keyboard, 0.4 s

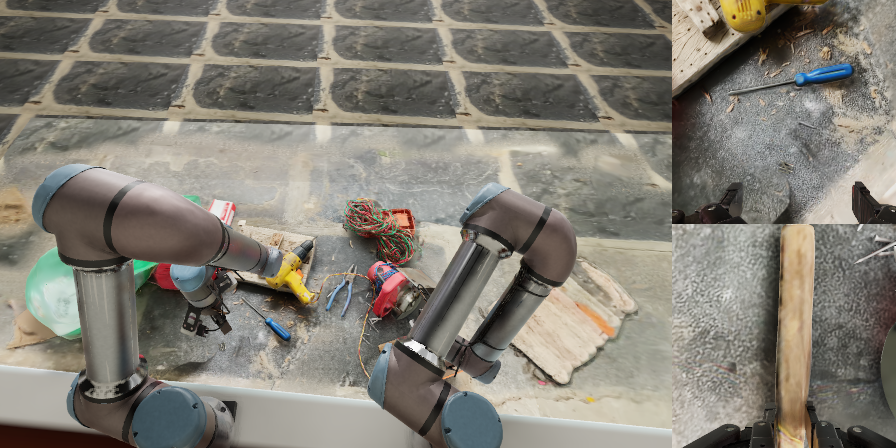R 332 1273 427, -1 100 3, -32 -3 95, 26. L -329 1086 409, 0 100 0, 63 0 -78, 87. Camera 1308, 1 82 57, 100 -2 0

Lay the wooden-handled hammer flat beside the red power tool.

R> a1 z34
